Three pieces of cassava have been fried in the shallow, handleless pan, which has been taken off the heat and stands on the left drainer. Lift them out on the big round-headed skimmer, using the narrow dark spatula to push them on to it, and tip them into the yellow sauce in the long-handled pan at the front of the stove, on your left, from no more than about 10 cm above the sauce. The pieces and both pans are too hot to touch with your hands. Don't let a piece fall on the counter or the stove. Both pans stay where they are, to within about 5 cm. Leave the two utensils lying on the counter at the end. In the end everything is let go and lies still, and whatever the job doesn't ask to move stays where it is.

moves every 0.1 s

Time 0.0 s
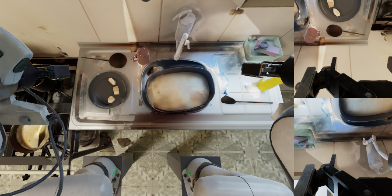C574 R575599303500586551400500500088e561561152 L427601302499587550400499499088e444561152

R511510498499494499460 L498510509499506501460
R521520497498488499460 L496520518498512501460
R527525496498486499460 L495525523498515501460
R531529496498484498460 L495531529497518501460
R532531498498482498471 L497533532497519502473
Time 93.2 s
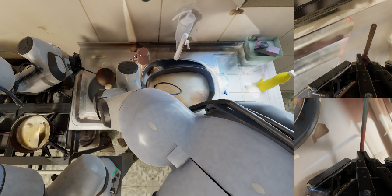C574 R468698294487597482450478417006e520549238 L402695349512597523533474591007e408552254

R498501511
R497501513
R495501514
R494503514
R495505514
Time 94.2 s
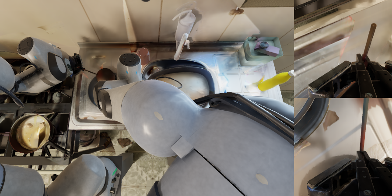C574 R466695302483597484448478417006e521549240 L402695349512597523533474591007e408553254

R496505515498497499495
R496504515498497499495
R497504515498498498495
R498504515498498498495
R498503516499498498495
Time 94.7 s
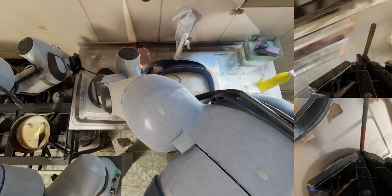C574 R465692306483597484449477417006e521549242 L402695349512597523533474591007e408553254

R498504516
R498504515
R497504515498499498495
R497504515498499498495
R498506513498499497495
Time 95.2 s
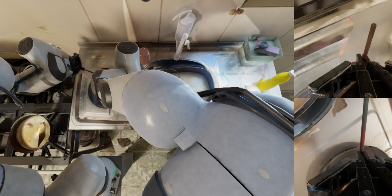C574 R464690309483597484450477416006e521550242 L402695349512596523533474591007e408553254

R499508510498499497495
R500507501498499497495
R502505494498499498495
R503502488
R504499483
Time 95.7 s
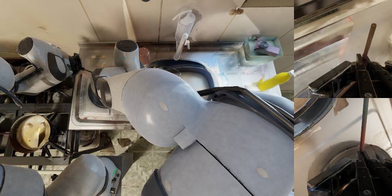C574 R464689310483597484450477416006e521550242 L402695349512596523533474591007e408553254

R518497485500495496495
R533495489503490494495
R534494493503490495495
R540493496504489495495
R543493497505486496495
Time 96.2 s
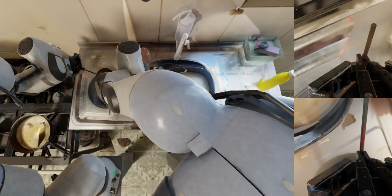C574 R474688309492599486457483411006e524547240 L402695349512596523533474591007e408553254

R536495497505487496495
R537495497505487497495
R535495496504487496495e520488493
R534495497504487497495
R524496497503490498495
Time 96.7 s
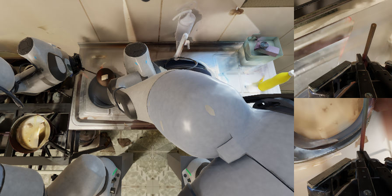C574 R486687310499600491468491406006e530543239 L402695349512596523533474591007e408553254

R521496497502491499495
R519497498502492499495
R519498499502492499495
R519498499502493499495
R517498499501494499495
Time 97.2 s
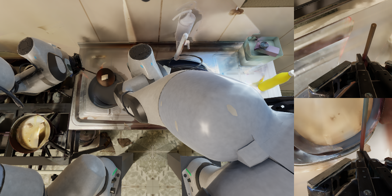C574 R493686310503600494476495403006e534542237 L402695349512596523533474591007e408553254

R515497499501494499495
R514497499501494499495
R513497499501494500495
R512498499501495500495
R509498498500496500495
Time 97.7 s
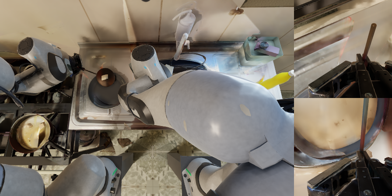C574 R496685310504600496480497402006e535541237 L402695349512596523533474591007e408553254

R507499498500497500495
R505499499
R504499499
R504499499
R504499499
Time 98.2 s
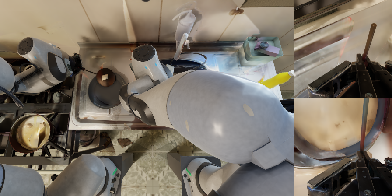C574 R497685310505600496481497402006e536541237 L402695349512596523533474591007e408553254

R503499499
R501499498
R499499498
R498499498
hold
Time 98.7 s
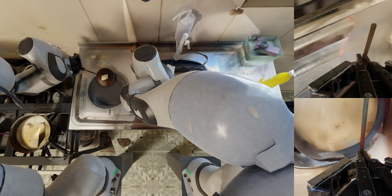C574 R498685310505600496482497402006e537540236 L402695349512596523533474591007e408553254

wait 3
L500499500
L500498500498500499493
L499497500496500499493
L498495500493499499493
R505497487501504502495 L497493501492499499493
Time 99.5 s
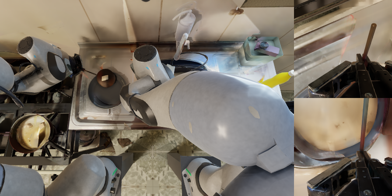C574 R498685309504600496482497402006e538540236 L402695348513597520533476591007e408553254

R511493474502507503495 L496491503491499499493
R516489461503511505495 L496490504491498500493
R513488465502509504495 L497491505493498501493
R517486463502509505495 L497491505491498501493
R523485465502509506495 L497490503490499501493
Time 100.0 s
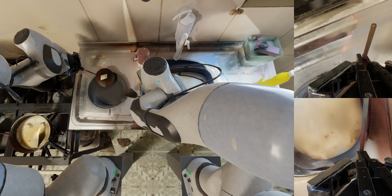C574 R504683300501600499473499404006e548536231 L402694348515598512532483593007e408553255

R528486466503510506495 L495489503488499501493
R537488473502509505495 L494488504487498501493
R543489480502508505495 L493488504487498501493
R548490488502507504495 L493489504487498501493
R550491494502507504495 L486493496489496501493
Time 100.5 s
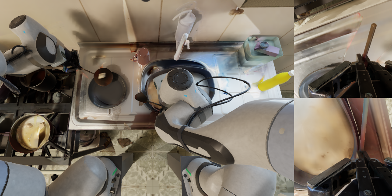C574 R518681291497600501465500406006e566534224 L401689347517599499531496595007e410553256

R550492496502507503495 L479497487491493501493
R549493497502506503495 L473501479492491501493
R535494499501504502495 L479501483494493501493
R535494499501503502495 L478499478496492500493
R539494499501503502495 L477498473497491500493
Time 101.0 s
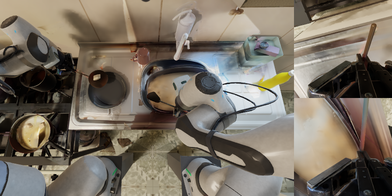C574 R532680290494600502460499408006e577535216 L394690342517598494524502597007e409553255

R548494499501504501495 L473498465498489500493
R539494499501503501495 L480497470498491500493
R540493498501503501495 L480494469499490500493
R542493498501503501495 L480493468500489501493
R549494498500503501495 L478492465501488501493
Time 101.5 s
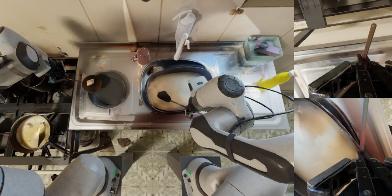C574 R546680289493600504456500410006e582536209 L383692331518598493513504599007e406552251

R540494498 L484492472501491501493
R542495499500503501495 L482492469500491500493
R544497501 L481492468501491500493
R551499502501503500495 L476493465501489500493
R541498501e510506485 L482494472501492500493
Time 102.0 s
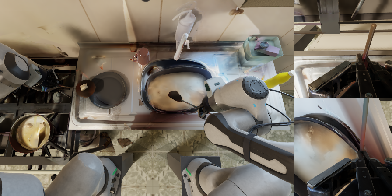C574 R560681289490599505454500411006e586538203 L374692320519598495501505600007e405549246

R543499504501503500495e510505488 L481494470501492500493
R545499507 L480493470501491501493
R553499510501503501495 L477493466501490501493
R545498510 L483493474501492501493
R548499510 L482493472501492500493
